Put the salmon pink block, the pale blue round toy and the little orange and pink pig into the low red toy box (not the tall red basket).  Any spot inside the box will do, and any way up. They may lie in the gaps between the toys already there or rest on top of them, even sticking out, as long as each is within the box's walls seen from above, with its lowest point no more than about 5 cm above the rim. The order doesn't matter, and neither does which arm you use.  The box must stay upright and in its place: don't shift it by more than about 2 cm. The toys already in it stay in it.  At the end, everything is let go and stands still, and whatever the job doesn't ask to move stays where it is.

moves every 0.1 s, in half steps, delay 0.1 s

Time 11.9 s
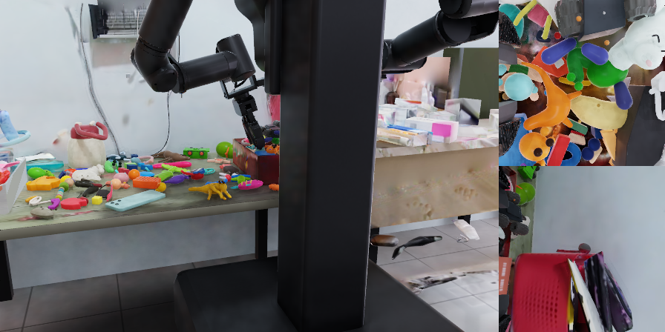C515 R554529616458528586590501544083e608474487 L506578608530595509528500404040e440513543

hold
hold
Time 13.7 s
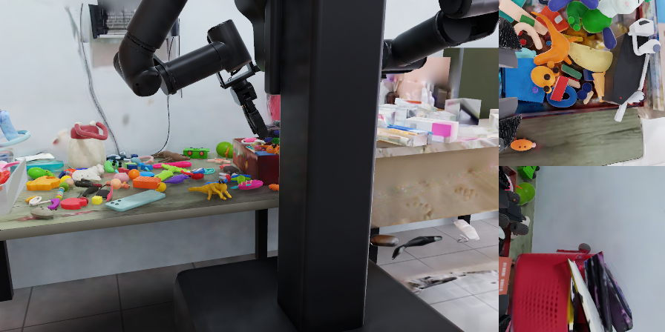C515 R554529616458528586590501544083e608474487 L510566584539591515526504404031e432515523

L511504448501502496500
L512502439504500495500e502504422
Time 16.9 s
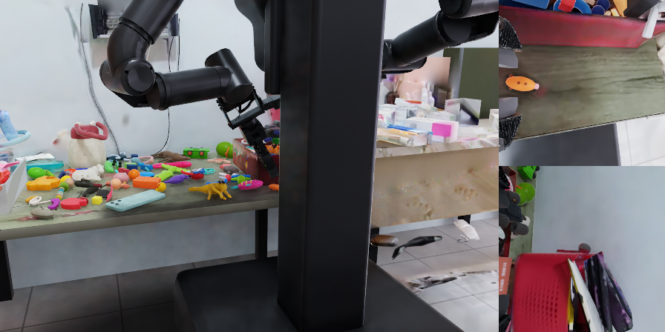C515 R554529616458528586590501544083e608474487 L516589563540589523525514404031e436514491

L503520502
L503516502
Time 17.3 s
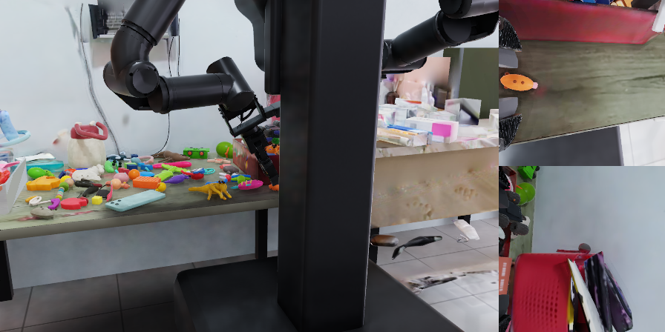C515 R554529616458528586590501544083e608474487 L517594563540589523525514404031e438515492

L502516504
L502514504
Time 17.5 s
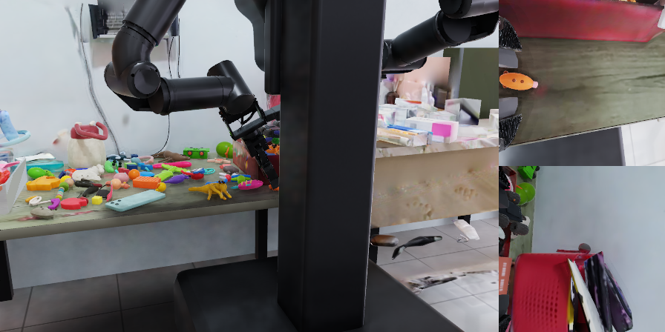C515 R554529616458528586590501544083e608474487 L517596563540589523525514404031e438515492

L501514506
L502514504
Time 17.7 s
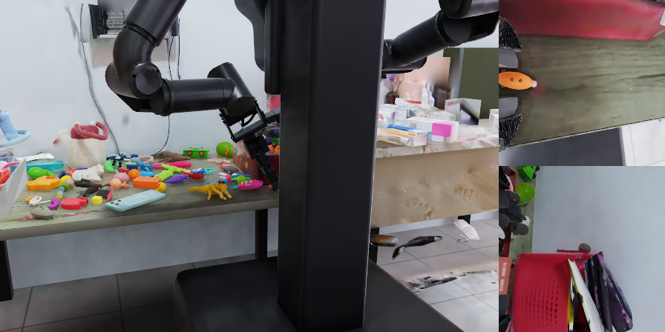C515 R554529616458528586590501544083e608474487 L517597564540589523525514404031e439515492

L502510504
L500504503
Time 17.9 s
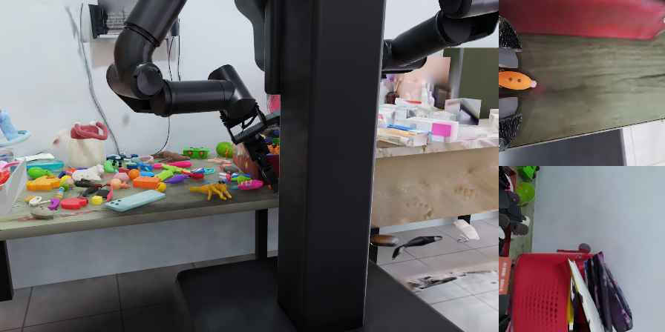C515 R554529616458528586590501544083e608474487 L517598564540589523525514404031e439515492

hold
hold
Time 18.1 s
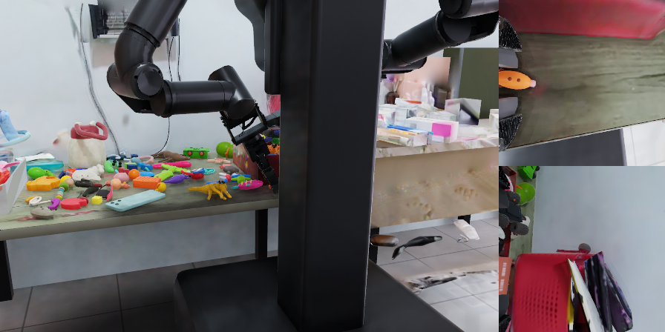C515 R554529616458528586590501544083e608474487 L517598564540589523525514404031e439515493

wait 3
L499500502500500500476
L500500500500500500476
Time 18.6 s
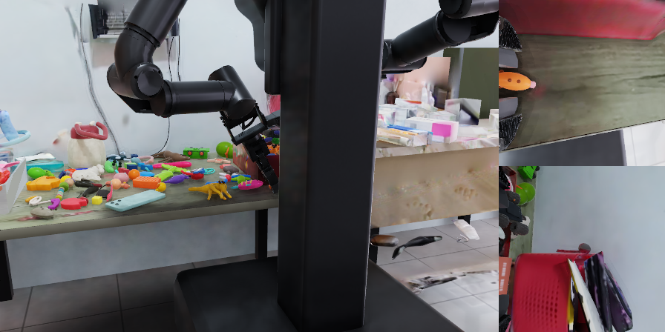C515 R554529616458528586590501544083e608474487 L517598564540589523525514404025e439515493

L500500500500500500482
L498502499499500502490
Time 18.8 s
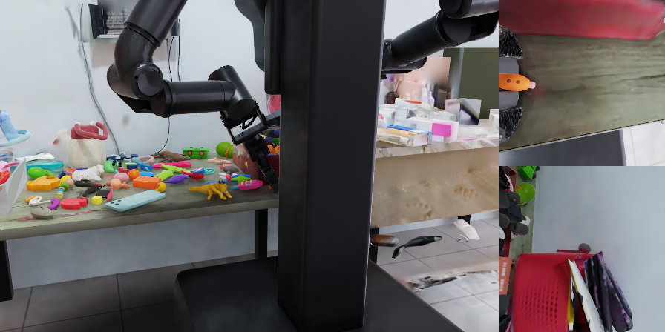C515 R554529616458528586590501544083e608474487 L517598564540589523525514404018e439516493

L498502499499500502490
L498500499500500500490
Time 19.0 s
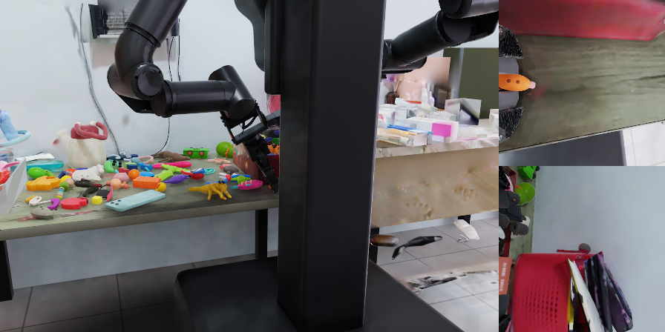C515 R554529616458528586590501544083e608474487 L517598564540589523525514404018e440516493

hold
hold
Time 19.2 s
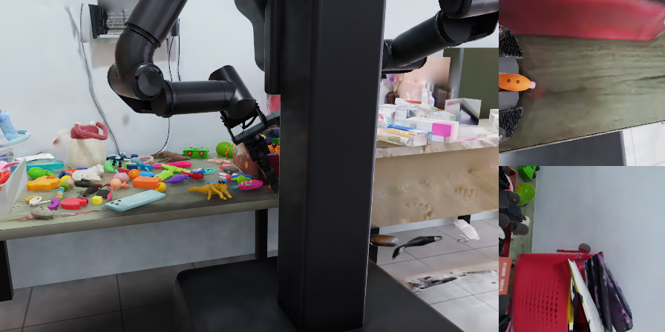C515 R554529616458528586590501544083e608474487 L517597564540589523525514404018e439515492

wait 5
L498458493
L494416488
L497392490498500496490
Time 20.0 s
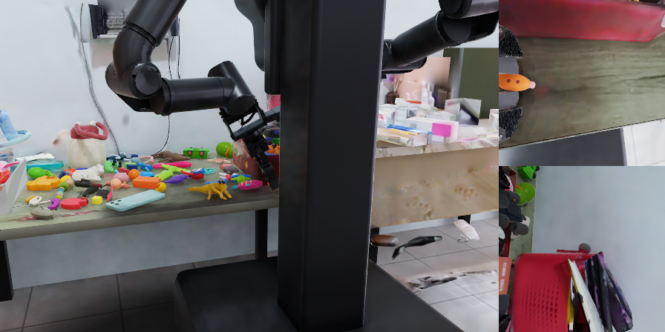C515 R554529616458528586590501544083e608474487 L516590563539589523525514404018e437514492

L498392493496500492490
L498434503
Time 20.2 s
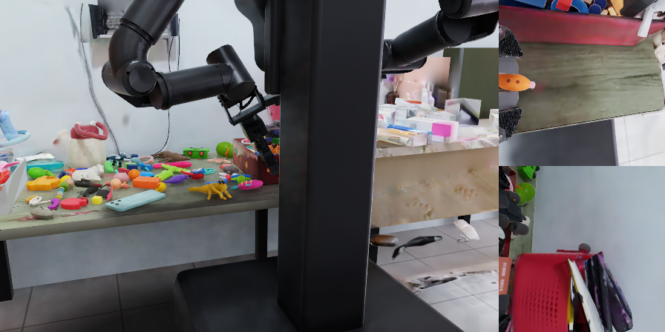C515 R554529616458528586590501544083e608474487 L516579562542588521525511404018e435514492

L499480504
hold
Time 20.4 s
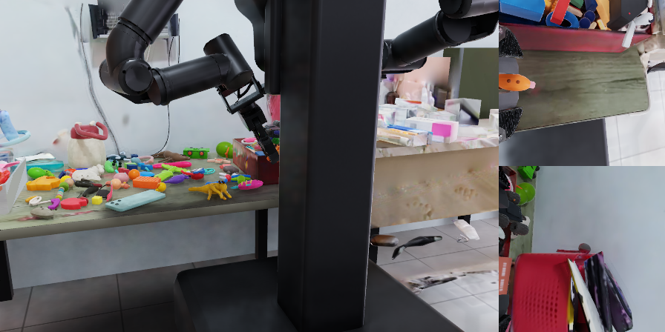C515 R554529616458528586590501544083e608474487 L516577562542588522525511404018e434513493

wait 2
L492474501488502493490
L484448505476502485490
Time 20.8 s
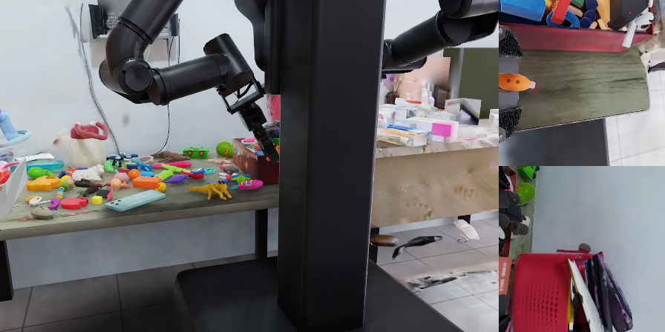C515 R554529616458528586590501544083e608474487 L516576560545588516524505403018e433513494

L477448538483498485490
L477462548487498488490
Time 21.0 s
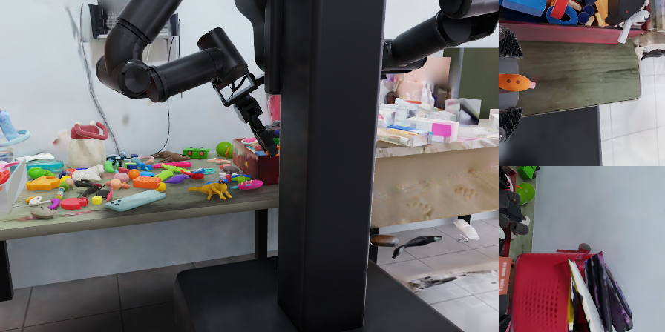C515 R554529616458528586590501544083e608474487 L514570562550586509524496403018e432513498

L482478561494496498490
L484490580502494507490
